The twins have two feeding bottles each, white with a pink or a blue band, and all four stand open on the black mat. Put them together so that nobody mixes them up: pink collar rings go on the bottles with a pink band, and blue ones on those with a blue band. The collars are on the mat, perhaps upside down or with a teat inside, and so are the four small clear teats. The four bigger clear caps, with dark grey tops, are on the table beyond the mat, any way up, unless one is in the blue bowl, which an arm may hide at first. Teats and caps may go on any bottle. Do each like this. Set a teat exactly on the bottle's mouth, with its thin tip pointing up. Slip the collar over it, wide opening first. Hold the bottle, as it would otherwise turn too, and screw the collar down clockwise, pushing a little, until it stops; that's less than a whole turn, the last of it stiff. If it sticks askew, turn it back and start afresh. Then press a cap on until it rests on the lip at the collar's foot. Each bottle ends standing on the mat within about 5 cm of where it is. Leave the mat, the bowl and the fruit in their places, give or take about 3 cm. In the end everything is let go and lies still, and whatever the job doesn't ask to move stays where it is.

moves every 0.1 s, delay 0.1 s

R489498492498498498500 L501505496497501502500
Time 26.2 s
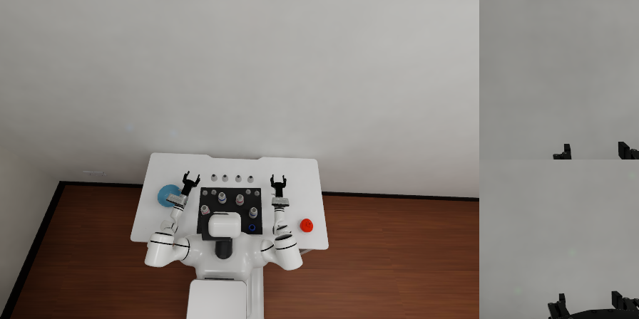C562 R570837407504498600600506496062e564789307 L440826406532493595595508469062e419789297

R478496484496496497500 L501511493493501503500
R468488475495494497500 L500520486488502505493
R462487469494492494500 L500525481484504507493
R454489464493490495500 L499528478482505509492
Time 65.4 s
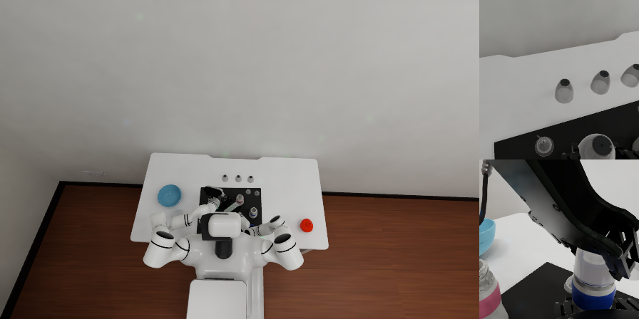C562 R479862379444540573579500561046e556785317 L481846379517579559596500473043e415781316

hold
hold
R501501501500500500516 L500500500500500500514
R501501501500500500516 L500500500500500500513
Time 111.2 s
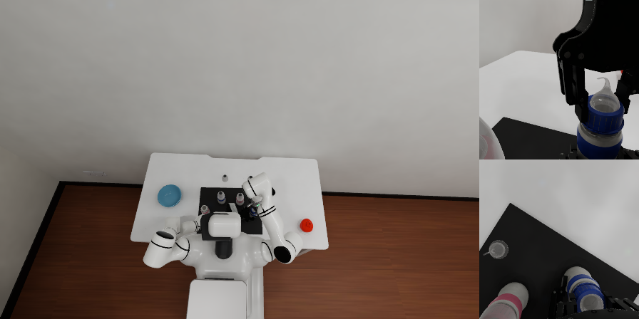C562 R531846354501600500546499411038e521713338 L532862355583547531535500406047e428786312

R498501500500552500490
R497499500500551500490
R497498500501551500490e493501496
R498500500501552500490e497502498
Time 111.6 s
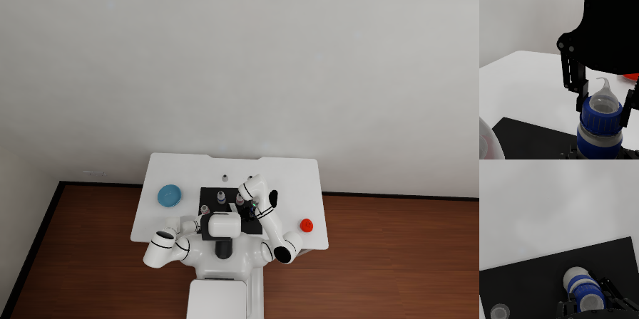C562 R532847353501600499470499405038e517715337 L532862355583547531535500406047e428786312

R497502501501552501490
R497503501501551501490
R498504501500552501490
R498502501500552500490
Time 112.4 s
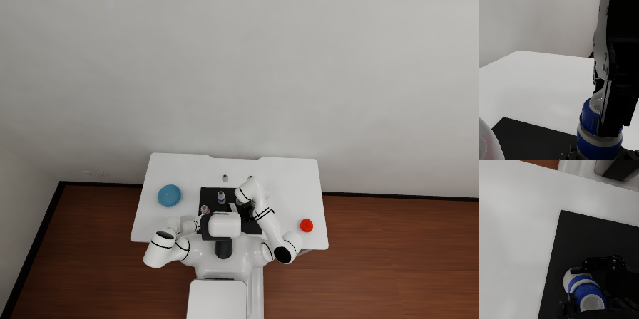C562 R531847353500600499402500480038e514717336 L532862355583547531535500406048e428786312

hold
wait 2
R499499501500523500490
R499501501500546500490
R500500500500500500490
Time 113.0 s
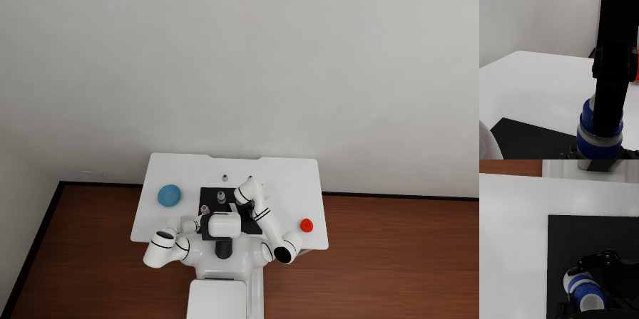C562 R531847353500600499400500507039e513718335 L532862354583547531535500406048e428786312

R500500500500500500490
R500500500500515500490
R500500499500506500490
hold
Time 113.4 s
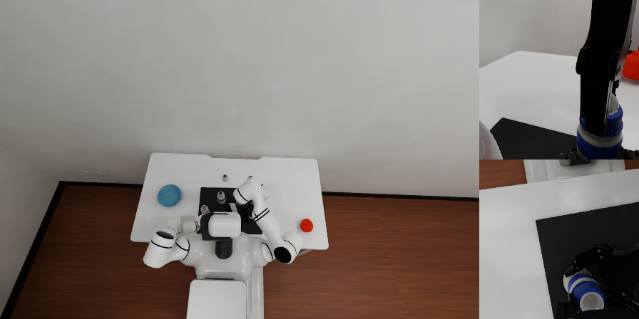C562 R531847353500600499401500517038e513718335 L532862354583547531535500406048e429786312

hold
R500500500500500500514
R500500500500500500514
R500500500500500500513
hold
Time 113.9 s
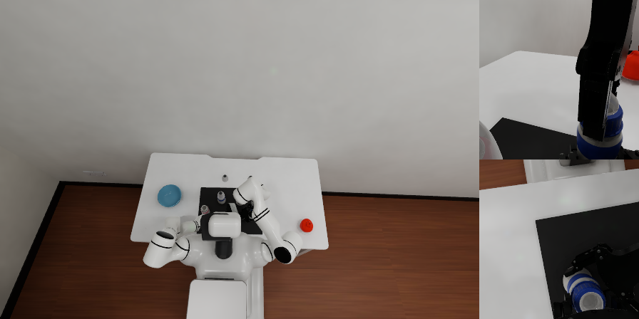C562 R531847353500600499401500517050e513718335 L532862354583547531535500406048e429786312

hold
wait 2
R500492500500488500500
R500484500500476500500
R498475502500465501500
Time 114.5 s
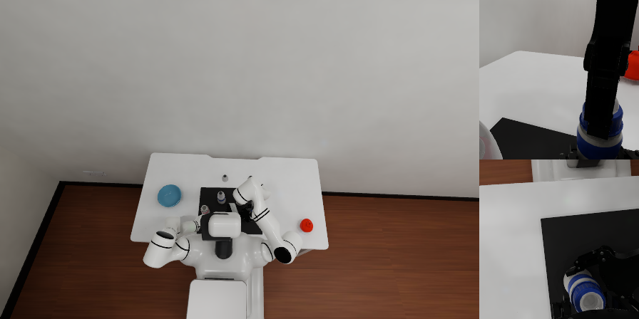C562 R532845353500600499400500504051e513716334 L532862354583547531535500406048e429786312

R497470504501457501500
R490475516505455501500
R482483527509457502500e513477499
R479489534511458501500e516482503
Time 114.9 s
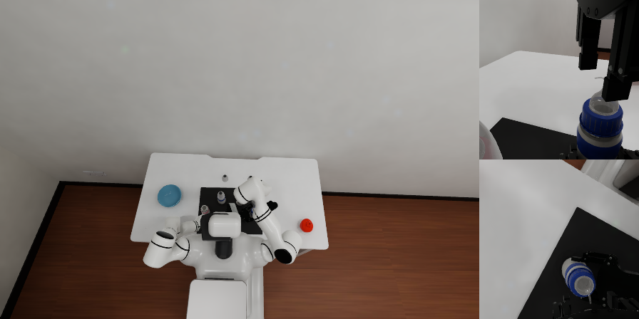C562 R529836356499600502417501445051e514708332 L532862354583547531535500406048e429786312

R480492538512458499500
R486498535512457498500
R492503531512458497500
R501509528511459495500
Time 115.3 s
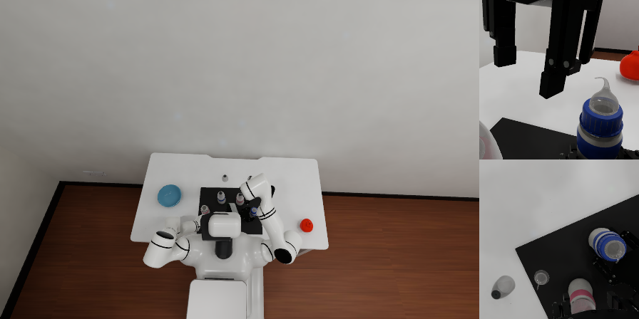C562 R523834370495598517468514406051e521704335 L532862354583547531535500406048e429786312

R504512527511458494500
R508514525511458492500
R510515524512459491500
R509516523512459490505
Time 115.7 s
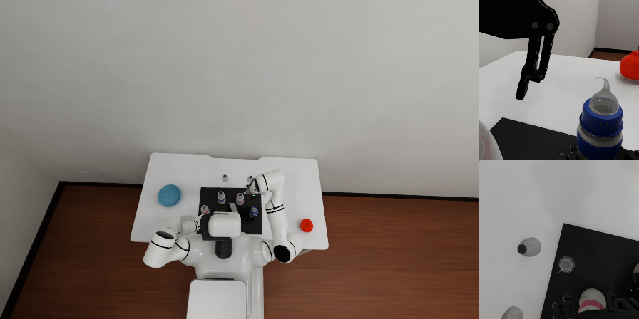C562 R524839379491596528532529410051e534708342 L532862354583547531535500406048e429786312

R510516523512460490505
R509516523513459488500
R510517523513459487500
R508517522513459485500
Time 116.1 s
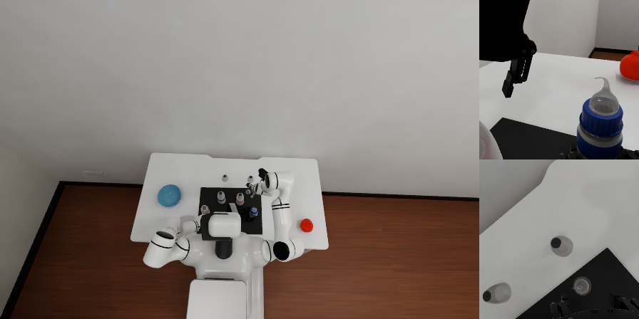C562 R528846389488592538582531452056e545717347 L532862354583547531535500406048e429786312

R508517520514460485500
R507517518513462484500
R508517518513464484500e500526501
R504512514510472488500
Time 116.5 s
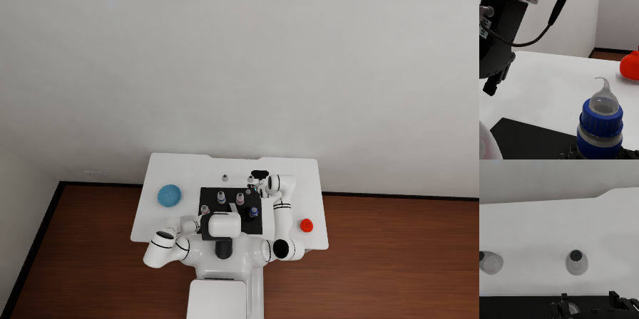C562 R532852397485587547599512510056e548727348 L532862354583547531535500406048e429786312

R502510508507480491500
R500505505504491496500
R499502502501497499500
hold
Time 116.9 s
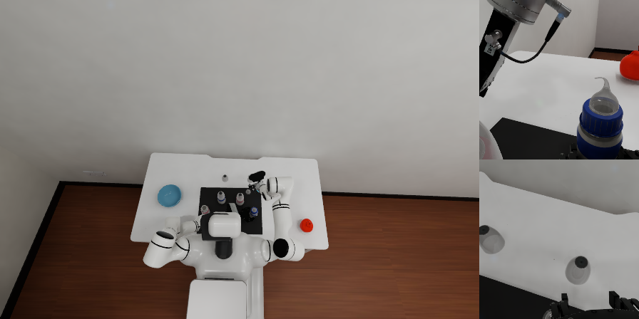C562 R533856400482585550594500534056e548732348 L532862354583547531535500406048e429786312

hold
hold
R499499502
hold
hold
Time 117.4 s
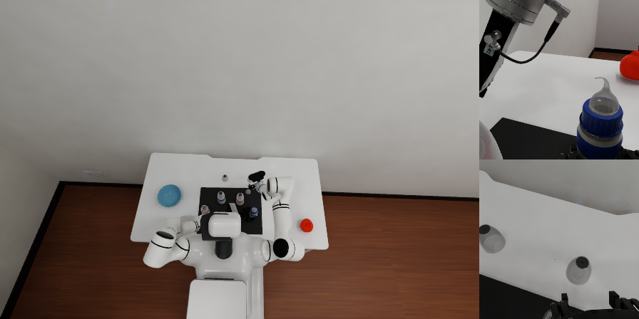C562 R533856400482585550594500534056e548733348 L532862354583547531535500406048e429786312

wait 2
R497506509
R494513518
R491519522
R490524520
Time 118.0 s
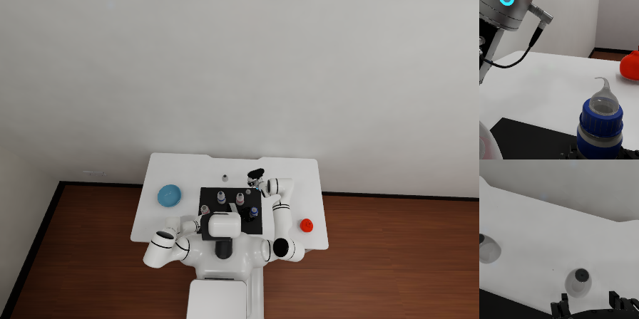C562 R532858407482584551594499534056e549737348 L532862354583547531535500406048e429786312

R492525516
R494526509
R496522504
R497518501
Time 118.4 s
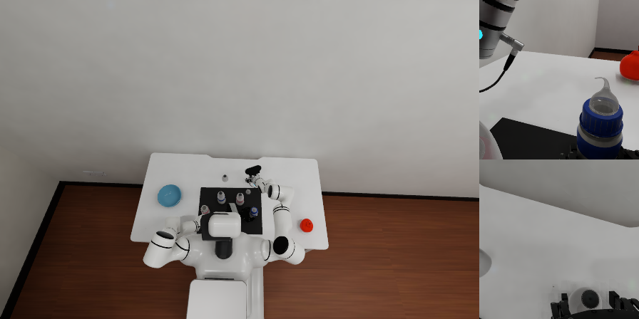C562 R529866415482584551594499534056e551749346 L532862354583547531535500406048e429786312

R498510498499501500460
R499505496499501500460
R497502498500499500460
R497502498500499500460
